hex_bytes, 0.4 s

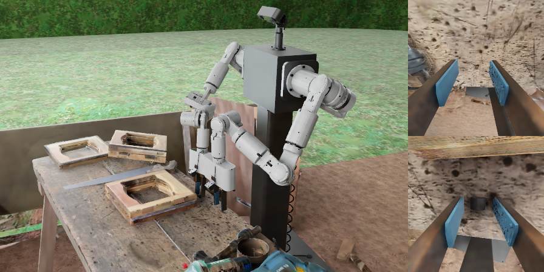R -17 894 1734, -5 98 -21, -51 16 85, 37. L 61 818 1494, 4 100 2, -52 0 86, 41. Camera 913, 0 34 94, 100 0 0

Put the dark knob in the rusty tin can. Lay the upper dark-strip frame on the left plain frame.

8507BB5C78037FD8089CD80080080080080080091A
